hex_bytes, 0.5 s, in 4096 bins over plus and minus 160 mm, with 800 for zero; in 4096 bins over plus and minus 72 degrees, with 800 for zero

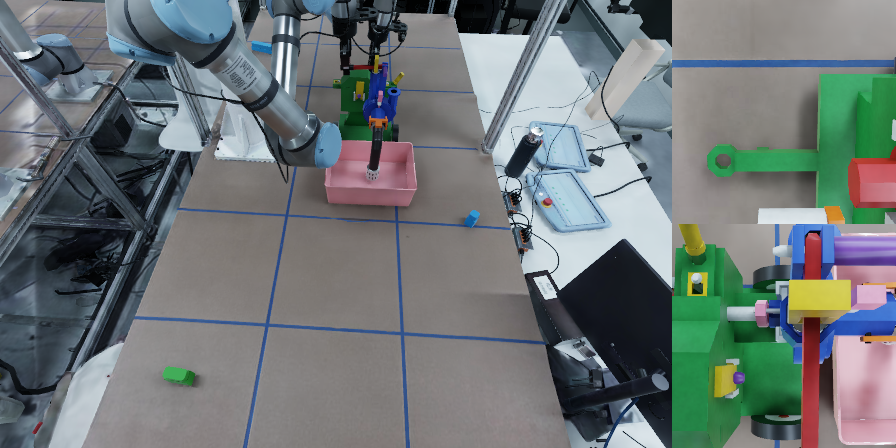R 36 651 1090, 7 100 0, -8 1 -100, 34. L 135 766 1286, -13 99 -1, -7 -2 -100, 64. Camera 1012, 0 82 57, 100 0 0

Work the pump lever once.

8058007EB7FC7F17FFFF080080080080080080044B
